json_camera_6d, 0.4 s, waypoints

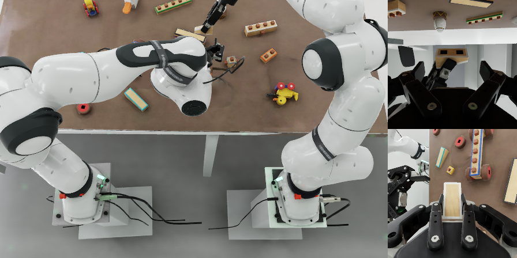R 39 -355 1170, -56 69 46, 6 -52 85, 32. L 29 -307 1140, 8 -74 67, -100 -9 3, 88. Camera 1153, 0 -36 -93
{"right": {"position": [0.039, -0.355, 1.170], "rotation": [-0.827, -0.505, -0.248, 0.059, -0.517, 0.854], "gripper": 0.032}, "left": {"position": [0.029, -0.307, 1.140], "rotation": [-0.039, 0.673, 0.739, -0.996, -0.085, 0.025], "gripper": 0.088}}

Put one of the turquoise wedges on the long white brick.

{"right": {"position": [0.174, -0.404, 1.239], "rotation": [-0.855, -0.279, -0.437, -0.080, -0.761, 0.644], "gripper": 0.000}, "left": {"position": [0.031, -0.309, 1.142], "rotation": [-0.038, 0.676, 0.736, -0.996, -0.083, 0.025], "gripper": 0.088}}
